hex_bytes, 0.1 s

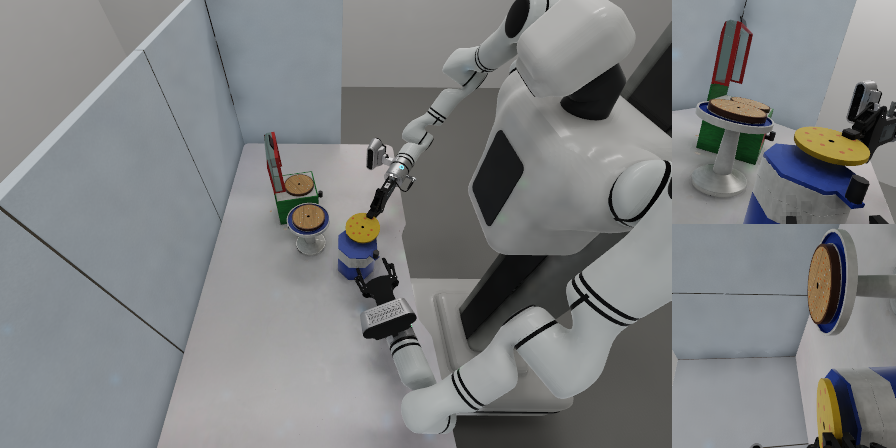R 91 594 514, -51 15 -85, 7 99 13, 6. L 91 641 387, -21 19 96, 92 -28 26, 62. Camera 730, 0 77 64, 100 0 0

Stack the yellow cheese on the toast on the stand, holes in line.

89F7DC811818883811FFF800800800800800800000
